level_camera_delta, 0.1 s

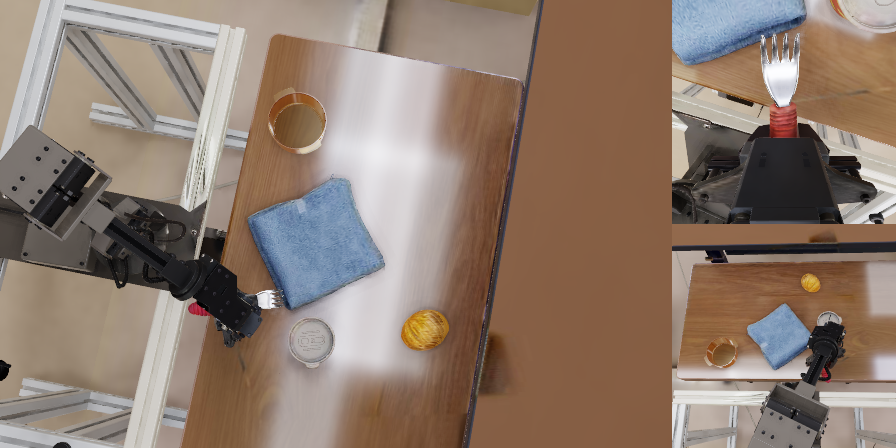R -150 1095 57, -21 97 10, 10 13 -99, 24. Camera 1170, 0 99 15, 100 0 0

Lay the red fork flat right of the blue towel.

R495503466493515502494
